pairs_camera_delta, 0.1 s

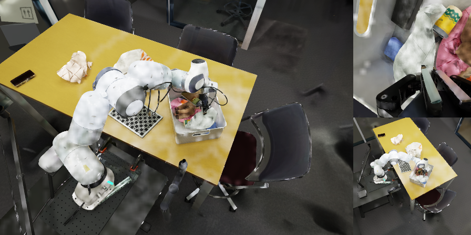R 166 -33 1236, 17 72 67, -53 -51 68, 6. Camera 1123, 2 -54 -84

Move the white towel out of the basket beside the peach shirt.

position x=-15 y=-25 z=-53 rotation rx=-0.7 ry=-0.9 rz=-0.2 grip=-6
